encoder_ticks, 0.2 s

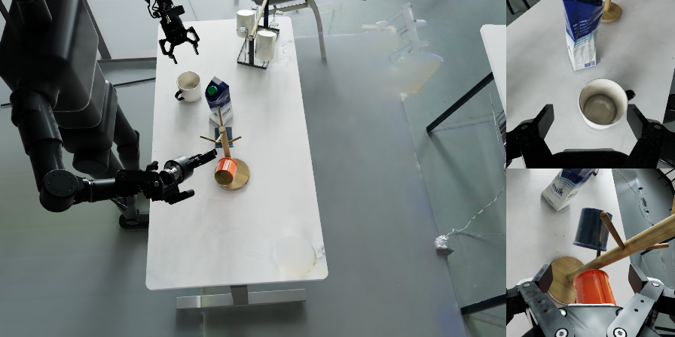R joints 48 -58 18 82 23 19 -20, 425 -233 208, 48 66 -58, 80 -7 59, 88. L joints -70 58 22 -95 108 2 -22, 343 216 156, 34 -61 -71, -87 -49 1, 88. Camera 562 -919 1443, 1 46 -89, 100 -3 0
2590,1385,2247,2978,2305,2262,1820,88,1248,2709,2295,972,3276,2071,1801,88

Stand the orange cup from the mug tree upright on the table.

2655,1505,2226,2702,2239,2401,1707,89,1247,2708,2295,972,3276,2070,1802,89
